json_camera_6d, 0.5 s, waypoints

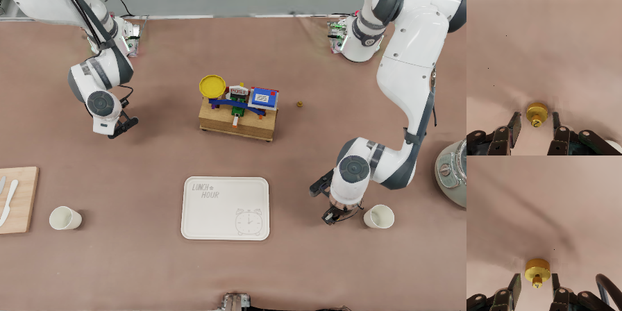R -474 -172 1150, -30 -8 95, -78 59 -19, 36. L 361 212 1006, 18 52 84, 80 -57 18, 37. Camera 1050, -2 -33 -94
{"right": {"position": [-0.474, -0.172, 1.150], "rotation": [0.548, 0.802, 0.238, -0.782, 0.592, -0.194], "gripper": 0.036}, "left": {"position": [0.361, 0.212, 1.006], "rotation": [-0.573, -0.639, 0.514, 0.800, -0.571, 0.182], "gripper": 0.037}}

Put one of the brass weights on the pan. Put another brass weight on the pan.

{"right": {"position": [-0.474, -0.174, 1.150], "rotation": [0.545, 0.806, 0.232, -0.790, 0.586, -0.182], "gripper": 0.000}, "left": {"position": [0.359, 0.211, 1.004], "rotation": [-0.561, -0.651, 0.510, 0.810, -0.559, 0.177], "gripper": 0.000}}
